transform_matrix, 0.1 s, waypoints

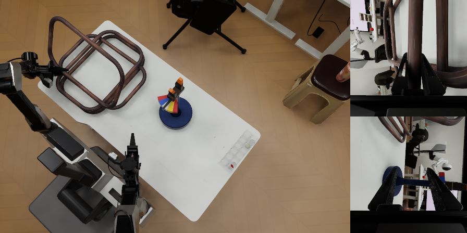R 228 -129 200, 70 66 -25, 30 5 95, 51. L 292 425 99, 69 -58 -43, -48 6 -87, 19. Camera 120 -469 1435, 24 19 -95, 62 -78 0
right matrix: -0.647 0.297 0.703 0.228 0.745 0.051 0.665 -0.129 0.161 0.954 -0.254 0.200; gripper: 0.051
left matrix: -0.533 -0.484 0.694 0.292 -0.811 0.061 -0.581 0.425 0.239 -0.873 -0.425 0.099; gripper: 0.019

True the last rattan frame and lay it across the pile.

right matrix: -0.639 0.306 0.706 0.227 0.751 0.050 0.659 -0.128 0.167 0.951 -0.262 0.200; gripper: 0.052
left matrix: -0.452 -0.682 0.576 0.293 -0.811 0.044 -0.584 0.427 0.373 -0.730 -0.572 0.089; gripper: 0.000
